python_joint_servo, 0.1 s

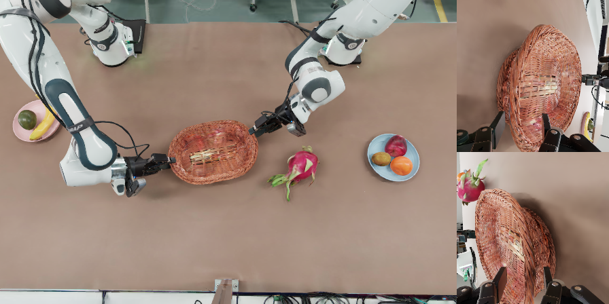R joints 0 42 14 -100 52 117 -44, 557 -209 77, -29 76 -58, 20 -55 -81, 45. L joints -5 25 -32 -132 -135 152 82, 436 110 87, 29 -78 -55, 20 -51 83, 44. Camera 868 28 1050, -34 -2 -94, -1 100 -2
right.servo_j([0.000, 0.729, 0.241, -1.739, 0.909, 2.046, -0.763])
right.gripper.move(0.045)
left.servo_j([-0.081, 0.432, -0.566, -2.299, -2.348, 2.659, 1.426])
left.gripper.move(0.044)

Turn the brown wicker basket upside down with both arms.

right.servo_j([0.000, 0.762, 0.245, -1.707, 0.914, 2.041, -0.768])
left.servo_j([-0.110, 0.494, -0.542, -2.242, -2.359, 2.694, 1.461])
left.gripper.move(0.045)
